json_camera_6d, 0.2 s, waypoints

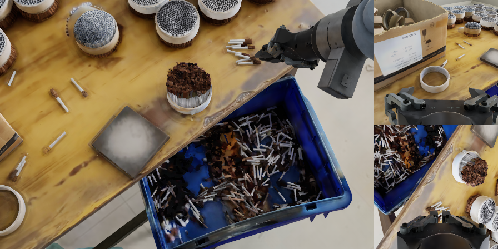R 132 -122 940, -45 1 89, -83 -37 -41, 8. L -296 204 801, -6 -58 81, 100 -8 2, 103. Camera 904, 0 -33 -95
{"right": {"position": [0.132, -0.122, 0.940], "rotation": [-0.327, 0.928, -0.178, -0.833, -0.372, -0.410], "gripper": 0.008}, "left": {"position": [-0.296, 0.204, 0.801], "rotation": [-0.049, -0.808, -0.588, 0.997, -0.076, 0.022], "gripper": 0.103}}

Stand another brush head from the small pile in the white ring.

{"right": {"position": [0.138, -0.125, 0.945], "rotation": [-0.474, 0.842, -0.257, -0.756, -0.539, -0.371], "gripper": 0.008}, "left": {"position": [-0.296, 0.204, 0.801], "rotation": [-0.049, -0.808, -0.588, 0.997, -0.076, 0.022], "gripper": 0.103}}
